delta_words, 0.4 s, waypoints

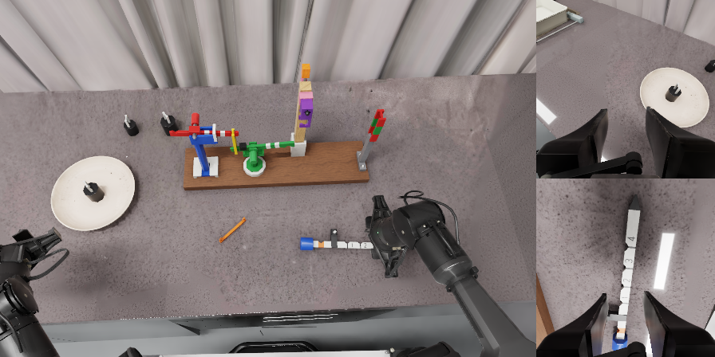R 224 782 246, -5 99 16, 9 17 -98, 37. L -443 641 191, -50 65 58, 77 3 63, 40. Camera 852, 0 89 45, 100 0 0

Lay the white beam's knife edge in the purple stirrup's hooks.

R right 2 down 6 near 1 tipnear 1 cw 6 tipleft 1 open 1 L up 1 tipnear 1 tipright 1 open 1
